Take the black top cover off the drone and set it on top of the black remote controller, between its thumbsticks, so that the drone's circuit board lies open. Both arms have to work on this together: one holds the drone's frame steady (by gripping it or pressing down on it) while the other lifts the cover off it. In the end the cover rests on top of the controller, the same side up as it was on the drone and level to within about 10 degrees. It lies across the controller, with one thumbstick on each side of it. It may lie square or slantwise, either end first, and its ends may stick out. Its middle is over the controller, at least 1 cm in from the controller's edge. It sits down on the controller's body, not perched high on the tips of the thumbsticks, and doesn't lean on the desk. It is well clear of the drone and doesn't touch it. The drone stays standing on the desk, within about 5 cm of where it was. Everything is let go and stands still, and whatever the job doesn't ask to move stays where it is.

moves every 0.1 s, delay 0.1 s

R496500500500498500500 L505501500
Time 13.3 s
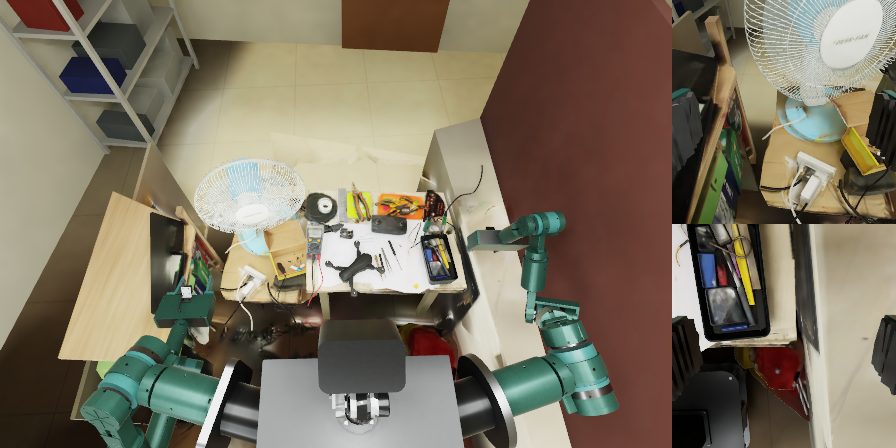C560 R618777386498597525600502498080e637755326 L385775362497538592600502503080e388753222

R494499502501496500500 L508502499
R486500503502491501500 L518503499498501500500
R479501504503487502500 L527504499496501500500e508504505
R471503505504484502500 L538506498496501501500e516505506
R466503505504482503500 L545507498496502501500
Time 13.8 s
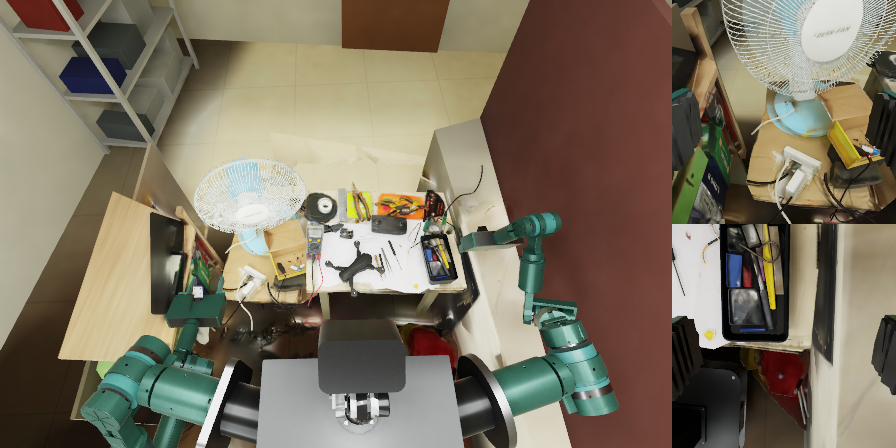C560 R609777388491596528599505513080e636756325 L396776362498541591600502501080e394754223

R460504505504479504500 L552509498495502500500
R456504506505476504500e499500500 L557511497494502500500
R454505507506475504500e499499501 L560513497494502500500e528505512
R454506507506475504500 L562514497494502500500e523505515
R453507506505475505500 L561514498494502502500
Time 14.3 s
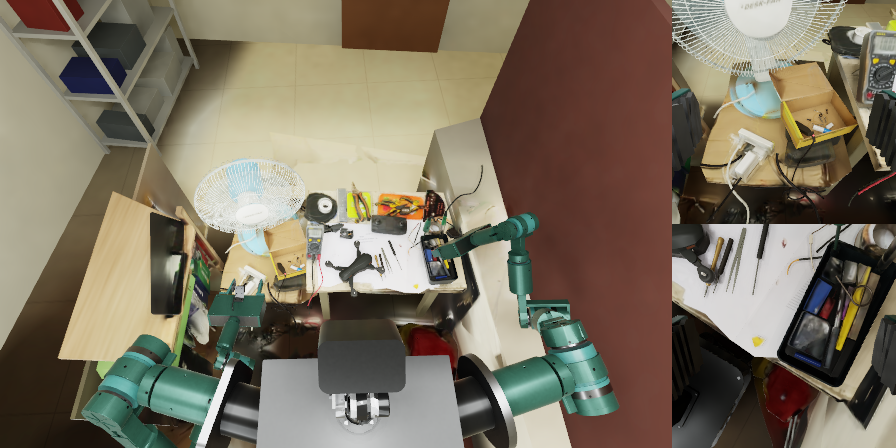C560 R585781389470591528584511554080e633758324 L428782361503550586600501496080e411757229

R452507506506474505500 L562515498494502501500
R452508506506474504500 L562517498494502500500e509513529
R452510506506475504500 L560518498494502500500e505517536
R453511507506475505500 L560518499495502501500
R454511506505475505500 L559520499495502501500
